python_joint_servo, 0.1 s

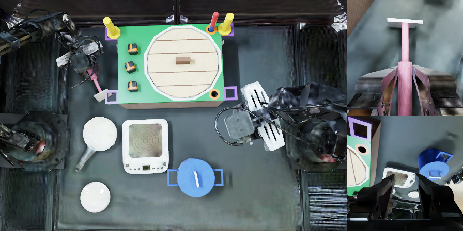R joints -19 -22 25 16 68 -41, 45 -160 239, -13 39 -91, -94 -34 0, 33. L joints 70 21 25 -22 75 140, 231 298 17, -56 -17 -81, -46 88 12, 17. Camera -1 0 851, 11 1 -99, 0 -100 -1
right.servo_j([-0.326, -0.391, 0.430, 0.275, 1.185, -0.720])
right.gripper.move(0.033)
left.servo_j([1.218, 0.359, 0.429, -0.386, 1.302, 2.440])
left.gripper.move(0.017)

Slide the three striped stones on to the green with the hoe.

right.servo_j([-0.503, -0.236, 0.304, 0.336, 1.153, -0.816])
right.gripper.move(0.034)
left.servo_j([1.219, 0.323, 0.419, -0.383, 1.338, 2.438])
left.gripper.move(0.037)
